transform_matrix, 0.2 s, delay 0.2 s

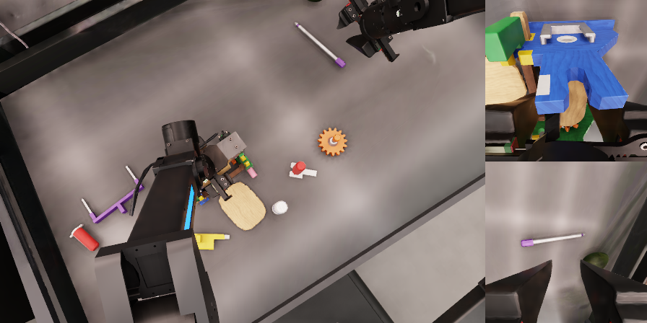R 491 -376 181, 46 1 -89, 87 20 45, 33. L 449 4 41, 8 -28 -96, 100 1 8, 56. Camera 298 22 767, 16 -11 -98, -58 -81 -1
right matrix: -0.180 0.869 0.461 0.491 0.980 0.198 0.009 -0.376 -0.084 0.454 -0.887 0.181; gripper: 0.033
left matrix: 0.011 0.996 0.085 0.449 0.959 0.013 -0.281 0.004 -0.281 0.084 -0.956 0.041; gripper: 0.056

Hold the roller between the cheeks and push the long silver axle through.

right matrix: 0.408 0.785 0.466 0.486 0.877 -0.479 0.040 -0.401 0.255 0.393 -0.884 0.125; gripper: 0.032
left matrix: 0.011 0.996 0.084 0.449 0.960 0.013 -0.280 0.004 -0.280 0.083 -0.956 0.041; gripper: 0.015
